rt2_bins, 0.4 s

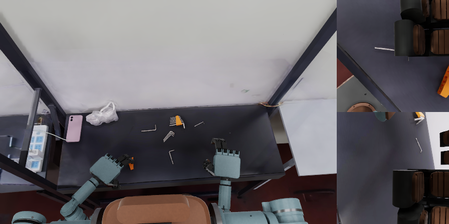R 333 -252 126, 32 19 -93, -82 55 -16, 74, tips -75 -64 115, -93 -150 119, -70 -163 116, -14 -82 62, 6 -92 53. L 276 185 32, -17 5 -98, 94 -29 -18, 117, tips -80 58 118, -106 188 105, -82 202 100, -12 83 61, 8 92 53. Camera -28 -20 1284, 45 -3 -89, -5 -100 1

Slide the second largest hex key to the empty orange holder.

0 133 143 126 119 139 154 119 128 128 128 128 128 128 128 128 128 128 128 128 128 128 128 128 128 128 129 128 129 52 128 128 128 128 128 128 128 128 128 128 128 128 128 128 128
